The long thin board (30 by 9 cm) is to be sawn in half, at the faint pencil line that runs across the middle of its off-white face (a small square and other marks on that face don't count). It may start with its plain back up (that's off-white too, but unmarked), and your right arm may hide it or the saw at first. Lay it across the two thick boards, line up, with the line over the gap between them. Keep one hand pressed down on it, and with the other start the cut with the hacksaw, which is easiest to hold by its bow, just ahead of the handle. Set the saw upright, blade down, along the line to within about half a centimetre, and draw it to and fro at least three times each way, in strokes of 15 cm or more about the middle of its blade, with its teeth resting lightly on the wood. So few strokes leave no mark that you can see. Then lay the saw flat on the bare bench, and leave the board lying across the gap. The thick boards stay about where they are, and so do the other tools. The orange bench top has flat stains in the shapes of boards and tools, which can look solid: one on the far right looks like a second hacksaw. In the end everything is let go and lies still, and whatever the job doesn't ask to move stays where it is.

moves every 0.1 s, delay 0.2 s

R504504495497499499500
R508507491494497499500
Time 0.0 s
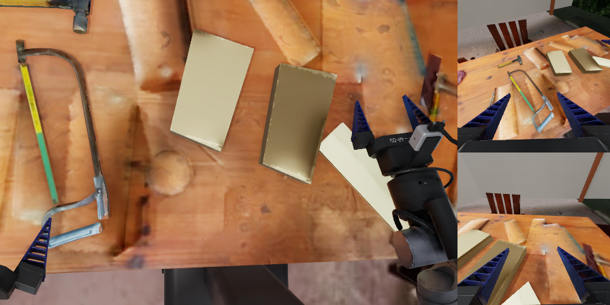C581 R606675288486528595599501514104e632662158 L448642239530557576592503462104e448603125

R517514478487493496500
R524521467482489494500
R527524455480485492500
R527527447479482491500
R524527442481480490500
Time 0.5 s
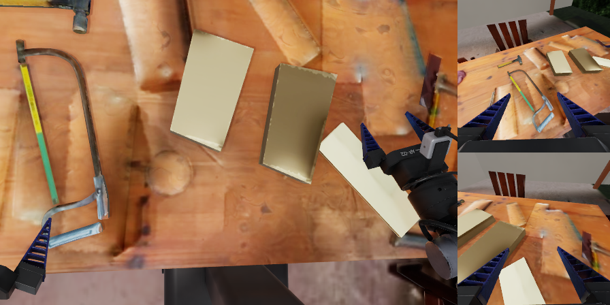C581 R614684274474553580595500531104e651647157 L448642239530557576592503462104e448603125

R523527440483480490500
R518524444485482492500
R514520451487483493500
R509513467492488495500
R507508480496494497500
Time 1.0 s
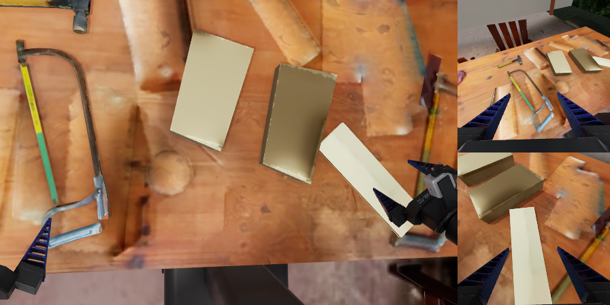C581 R623697245460578548577500564104e671616155 L448642239530557576592503462104e448603125

R503503491498497499500
R502501498e502494503
hold
hold
hold
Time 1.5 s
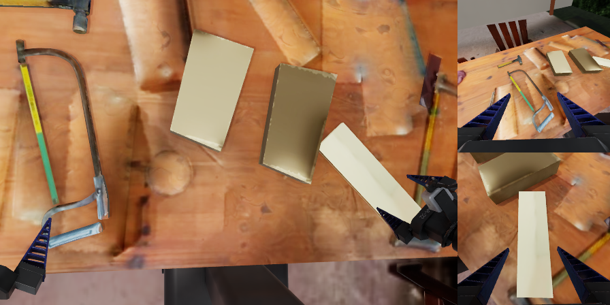C581 R625698240460581543572500569104e672609156 L448642239530557576592503462104e448603125

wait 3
R500504500
R500509500
R500516501
R500522501
R500522501
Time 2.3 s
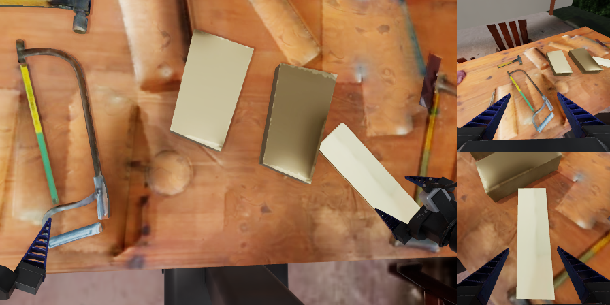C581 R625703239460581542573500569104e672611157 L448642239530557576592503462104e448603125

R500519501
R500512501
R499506501
R499502502501499500460
R499500502501499500460
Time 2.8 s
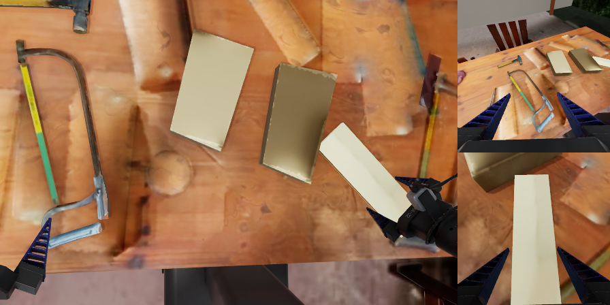C581 R626711239460581542573500569104e671617157 L448642239530557576592503462104e448603125

R500499502501500500460
R500499502501500500460
R499499502500500500460
R499499502500500500460
hold
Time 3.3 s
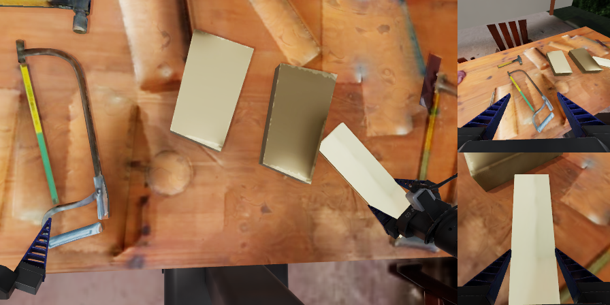C581 R626711239460581542573500569087e671617157 L448642239530557576592503462104e448602125

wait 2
R500497501 L499503507500500502500
R500494501 L499506513500499505500
R499483500 L503513525501499510500
R499475500 L505518535502500513500
R491468504499501503490 L512520537504502513500
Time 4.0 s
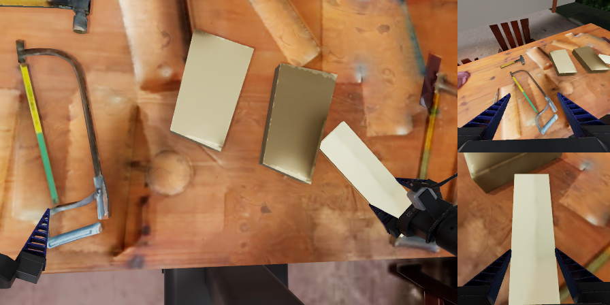C581 R626708239460581542573500569087e672615158 L446645246522559578593512465104e445599129

R483465506497503506490 L514520536506503514500
R468468512494505512490 L520519529508505512500e484500527
R458473516491507516490 L525517524510507511500e488532517
R450475521489506519490 L534514525516511510500
R446476521488506521490 L542513526519513510500e501572507
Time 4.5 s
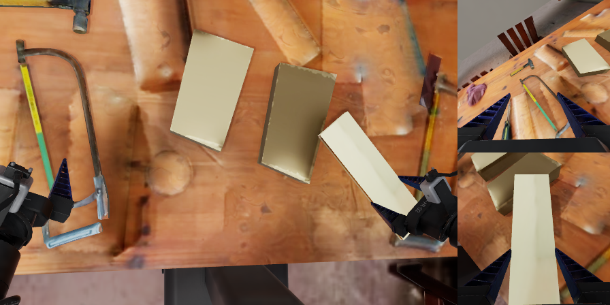C581 R613693243450578538577520560087e673611164 L451654263512554584585538463104e437598141

R448476523488506521490 L549513521521515508500
R447475522488505522490 L553512519524517508500
R448473523488505522490 L553513513524518506500
R448472522487504522490 L554511509524519505500
R449471521487503523490e478538531 L552511505524520505500
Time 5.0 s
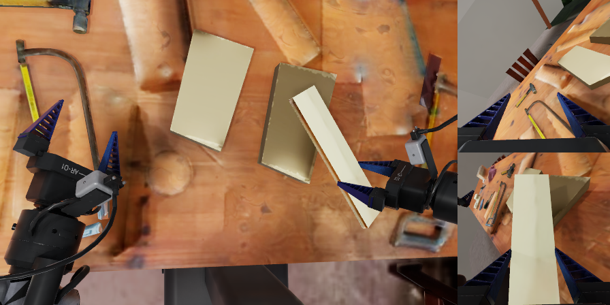C581 R584680253425561527566563541087e670625181 L476660274531519593562570464104e440628147

R449470521487503523490e474538529 L552511503524520505500
R455473519488503521490 L551510501523520505500
R460476517490502518490 L552508500523521504500
R474485511493501512490 L552507498523522504500
R484489507496501508490 L553506497523522504500e515521557
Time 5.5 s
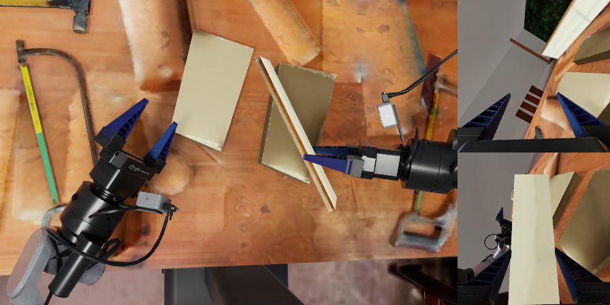C581 R559666261408533519537591518087e660641194 L504663276565485575542589482104e445644164

R494495504498501503490 L552505496523522504500
R498498502 L553505495523522504500
L547505496520519503500
L541504497518518502500
L528503498512512502500
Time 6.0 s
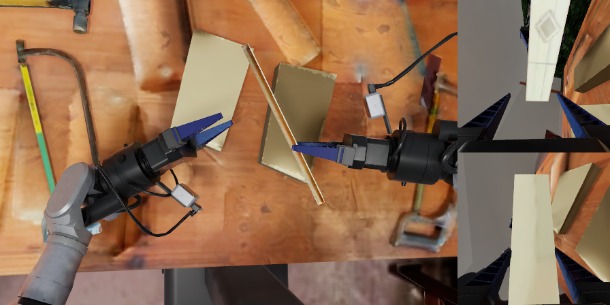C581 R555663263406528519531594514087e656644197 L532665273589468532532595507104e454654191

L517502501507506502500
L507502499503503501500
L503500500
hold
hold
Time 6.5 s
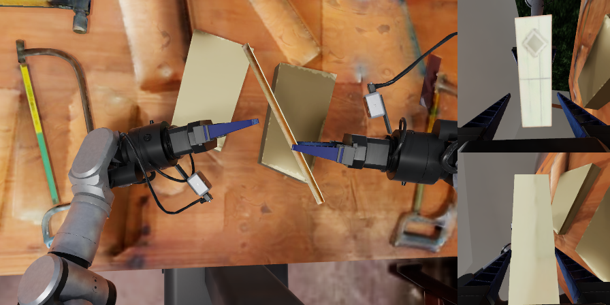C581 R555663263406528519531594514087e656644197 L540666273593467516531594515104e464655205

hold
L504499502
L508499503
L514497506499500499500
L519496508
L519495508
L516495508500499500500
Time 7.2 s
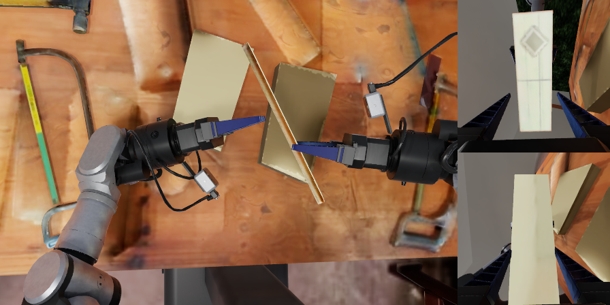C581 R555663263406528519531594514087e656644197 L545665275593466517532594514104e466655206

L510497505
L506497501
L503499501500500500460
L502499500500500500460
L501500500500500500460
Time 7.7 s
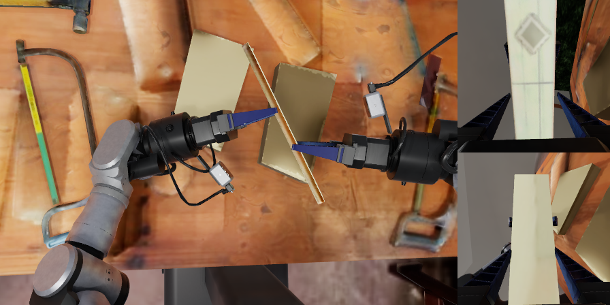C581 R555663263406528519531594514087e656644197 L550663277592466517532594514090e468656208

L501500500500500500460
L501500500500500500460
L501500500500500500460
R500500500500500500517
R500500500500500500517
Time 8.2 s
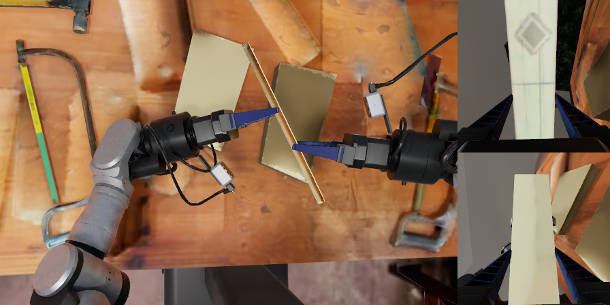C581 R555663263406528519531594514087e656644197 L550663278592466518532594514088e468656208

R503499501500500500514
R506498502
R516495507501499499500
R525492511502499498500
R535491515508499492500 L495500502499500503490
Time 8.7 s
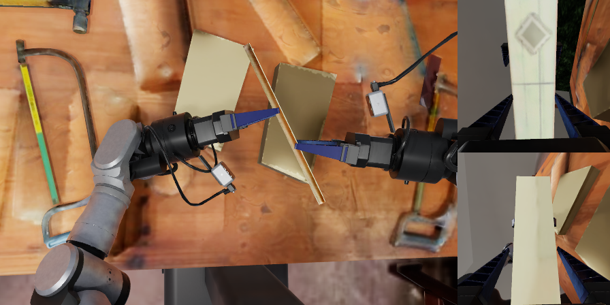C581 R557661264406528518531594515103e657642198 L551664277593466517532594514088e467655208

R540491515513498487500 L491500504498500506490
R540492515518497481500 L482502507495500513490
R538495514522496477500 L476504509493500518490
R535495511524495475500 L470503511492499522490
R535497510524495475500 L470504512490500525490
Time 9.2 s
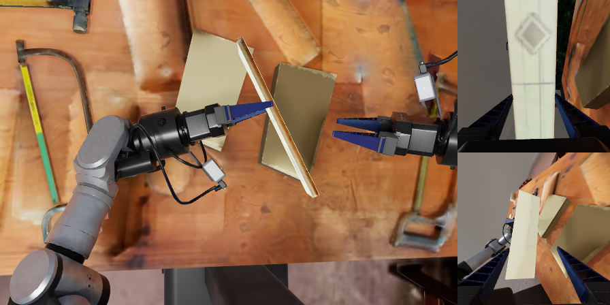C581 R577657273415546525552575541103e664631199 L543665281597484521515599506088e458647208

R534497509524495475500e512480488 L471503512490499526490
R535499509524497475500e511483483 L473504512489498526490
R530499506522497478500 L477506510488498525490
R526501504519497481500 L478507511488497524490
R517502502512498487500 L482508510487496524490
